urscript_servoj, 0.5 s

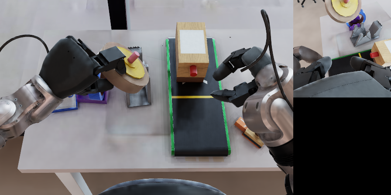R joints -39 -38 20 -23 -29 84 50, 317 -116 180, 2 72 -69, 97 -17 -15, 35, tips -12 54 128, -13 97 125, -47 34 57. L joints -42 71 -51 -8 19 -15 32, 314 75 209, 21 -68 -70, 30 -64 71, 24, tips 24 62 120, 28 93 125, 51 33 44. Camera -14 10 694, 51 1 -86, 3 -100 0
servoj([-0.6821, -0.6587, 0.3486, -0.4094, -0.5123, 1.4707, 0.8743]) # right
rq_move(162) # right
set_thumb([-0.012, 0.054, 0.128]) # right
set_index([-0.013, 0.097, 0.125]) # right
set_middle([-0.047, 0.034, 0.057]) # right
servoj([-0.7362, 1.2335, -0.8869, -0.1446, 0.3272, -0.2590, 0.5557]) # left
rq_move(191) # left
set_thumb([0.024, 0.062, 0.120]) # left
set_index([0.028, 0.093, 0.125]) # left
set_middle([0.051, 0.033, 0.044]) # left

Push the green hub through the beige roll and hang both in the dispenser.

servoj([-0.6146, -0.6994, 0.2821, -0.4777, -0.5710, 1.5489, 0.8339]) # right
rq_move(147) # right
set_thumb([-0.012, 0.055, 0.128]) # right
set_index([-0.013, 0.096, 0.125]) # right
servoj([-1.3064, 0.8077, -1.1077, 0.4708, 0.5194, -0.5957, -0.0139]) # left
rq_move(255) # left
